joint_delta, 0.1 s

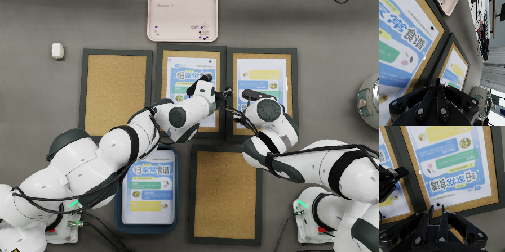R joints 63 8 -21 -148 6 156 52, 332 -233 67, 0 0 -100, -27 -96 0, 26. L joints -54 54 -5 -94 -13 193 -75, 457 -171 57, 38 -59 -71, 39 -60 70, 0. Camera 209 -1 1267, 9 0 -100, 0 -100 0

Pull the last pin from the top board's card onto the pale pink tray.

R499504502500503503498499 L500504500503501503500499
